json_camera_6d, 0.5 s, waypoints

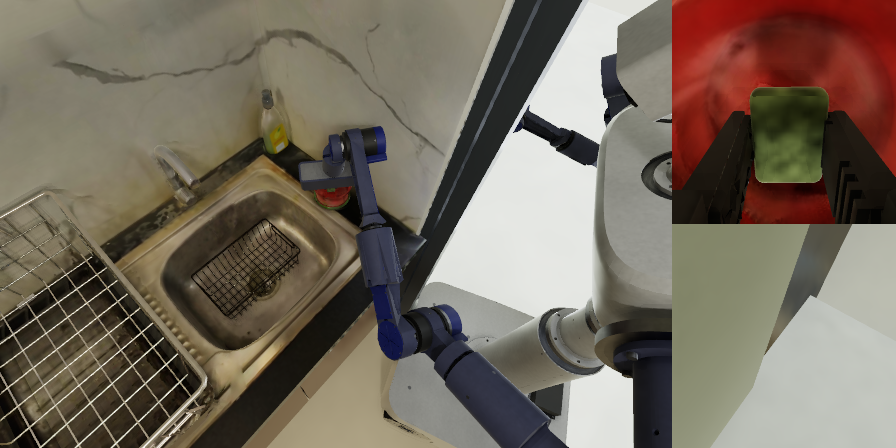R 230 -295 1078, -84 -11 52, 28 -92 26, 82. L -14 -102 921, -5 13 99, 99 -10 6, 21. Camera 946, 0 -53 -85
{"right": {"position": [0.230, -0.295, 1.078], "rotation": [-0.457, -0.366, -0.811, 0.278, -0.925, 0.260], "gripper": 0.082}, "left": {"position": [-0.014, -0.102, 0.921], "rotation": [-0.108, -0.986, 0.123, 0.993, -0.101, 0.059], "gripper": 0.021}}

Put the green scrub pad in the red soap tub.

{"right": {"position": [0.230, -0.295, 1.078], "rotation": [-0.457, -0.366, -0.811, 0.278, -0.925, 0.260], "gripper": 0.082}, "left": {"position": [-0.012, -0.096, 0.950], "rotation": [-0.112, -0.985, 0.128, 0.993, -0.105, 0.062], "gripper": 0.016}}
